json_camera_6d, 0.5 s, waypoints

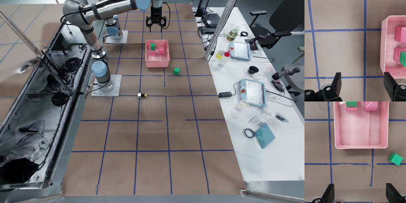R 27 -529 981, 0 49 87, 100 -1 1, 78. L 55 -877 1277, 0 49 87, 0 87 -49, 65. Camera 1012, 0 -49 -87
{"right": {"position": [0.027, -0.529, 0.981], "rotation": [-0.010, -0.871, 0.492, 1.000, -0.008, 0.007], "gripper": 0.078}, "left": {"position": [0.055, -0.877, 1.277], "rotation": [1.000, 0.000, 0.003, 0.002, 0.871, -0.492], "gripper": 0.065}}

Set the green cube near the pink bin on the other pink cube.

{"right": {"position": [0.107, -0.487, 1.046], "rotation": [0.507, -0.751, 0.423, 0.862, 0.442, -0.249], "gripper": 0.078}, "left": {"position": [0.055, -0.880, 1.275], "rotation": [1.000, -0.002, 0.000, 0.002, 0.871, -0.492], "gripper": 0.065}}
